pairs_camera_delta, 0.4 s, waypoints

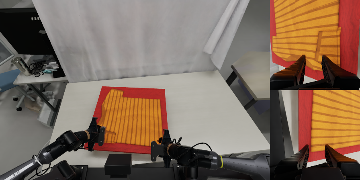R 127 283 691, -23 22 95, 3 -97 24, 35. L -185 228 743, 34 11 94, -11 99 -8, 35. Camera 889, -3 -63 -78

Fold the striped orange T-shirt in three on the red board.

R: position x=-1 y=-31 z=-17 rotation rx=+0.3 ry=-4.7 rz=+7.4 grip=+1 | L: position x=-2 y=-36 z=-12 rotation rx=-0.8 ry=-0.5 rz=+0.0 grip=+1
